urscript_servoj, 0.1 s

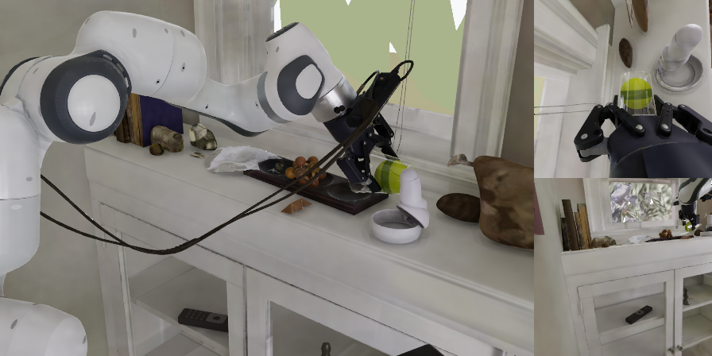R joints 9 15 -35 -98 -19 139 -84, 663 -339 68, 28 -52 -81, -89 16 -42, 78. Camera -492 -622 550, 84 39 -38, 42 -91 0
servoj([0.1609, 0.2702, -0.6107, -1.7093, -0.3271, 2.4201, -1.4619])
rq_move(30)

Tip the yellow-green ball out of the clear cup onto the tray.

servoj([0.2260, 0.2474, -0.6543, -1.7638, -0.4852, 2.4709, -1.3355])
rq_move(146)
